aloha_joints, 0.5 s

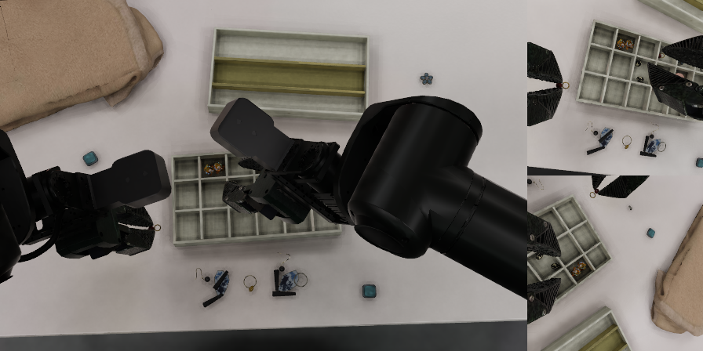R joints -32 -27 60 -102 -40 60 -5, 393 24 76, 30 43 -85, 83 -55 1, 27. L joints -47 55 -83 -113 31 50 -21, 332 149 61, 7 -33 -94, -97 -23 0, 7. Camera 157 3 943, 26 -1 -97, -4 -100 0
[-0.821, 0.964, -1.449, -1.977, 0.533, 0.873, -0.365, 0.07, -0.560, -0.463, 1.054, -1.784, -0.704, 1.053, -0.084, 0.29]

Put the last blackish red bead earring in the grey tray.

[-0.814, 0.733, -1.330, -1.869, 0.658, 1.055, -0.235, 0.00, -0.584, -0.689, 1.162, -1.960, -0.656, 1.021, 0.056, 0.31]
